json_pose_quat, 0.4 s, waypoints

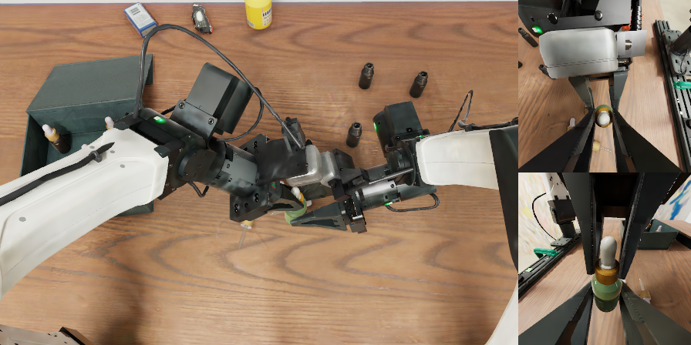R 247 -16 96, -22 94 -25, 98 21 -3, 32. L 249 -11 138, 1 -70 -71, -99 -8 7, 22. Camera 6 -4 711, 44 7 -90, 5 -100 -5
{"right": {"position": [0.247, -0.016, 0.096], "rotation": [0.485, -0.503, -0.610, -0.374], "gripper": 0.032}, "left": {"position": [0.249, -0.011, 0.138], "rotation": [0.278, 0.689, -0.619, 0.256], "gripper": 0.022}}

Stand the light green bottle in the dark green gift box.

{"right": {"position": [0.247, -0.014, 0.098], "gripper": 0.052}, "left": {"position": [0.249, -0.009, 0.138], "rotation": [0.276, 0.694, -0.615, 0.250], "gripper": 0.009}}
